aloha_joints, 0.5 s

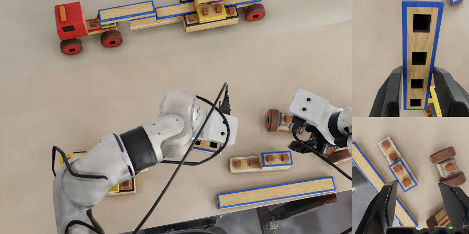R joints -88 -98 78 0 52 38 66, 270 -239 139, 15 37 -92, 84 -54 -8, 47. L joints -119 24 -88 14 -40 51 -71, 282 -29 147, -1 -13 -99, -95 31 -3, 31. Camera 70 17 929, 31 -3 -95, -10 -100 0
[-2.080, 0.426, -1.544, 0.247, -0.706, 0.887, -1.248, 0.38, -1.534, -1.707, 1.367, -0.002, 0.901, 0.667, 1.145, 0.58]

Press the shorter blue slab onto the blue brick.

[-2.088, 0.745, -1.327, 0.058, -0.868, 0.909, -1.197, 0.00, -1.461, -1.782, 1.354, -0.081, 1.159, 0.370, 1.125, 0.59]
